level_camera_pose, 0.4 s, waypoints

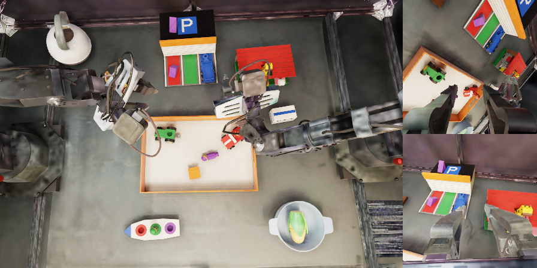R 72 606 288, -25 35 90, 96 -1 27, 33. L -129 560 211, 53 83 20, 58 -52 62, 37. Camera 725, -2 98 22, 100 2 0
R518651322475535590596499527033 L468640303553583520558448562037

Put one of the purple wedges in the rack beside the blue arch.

R506650324469534589595501532034 L473642330531594516588465533038
